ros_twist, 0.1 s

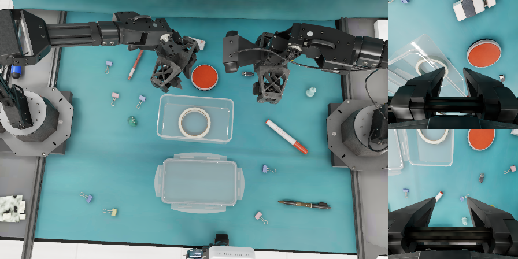R 77 -135 209, -1 18 -98, 100 -1 -1, 52. L 119 51 96, -14 -19 -97, 84 -54 -2, 31. Camera -237 -1 969, 24 1 -97, 4 -100 0

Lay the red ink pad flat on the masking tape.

right_twist: {linear: {x: 0.075, y: 0.066, z: -0.104}, angular: {x: 0.20, y: 0.00, z: -0.01}}
right_gripper: {position: 0.048}
left_twist: {linear: {x: 0.042, y: -0.002, z: -0.006}, angular: {x: -0.08, y: 0.05, z: 0.45}}
left_gripper: {position: 0.037}
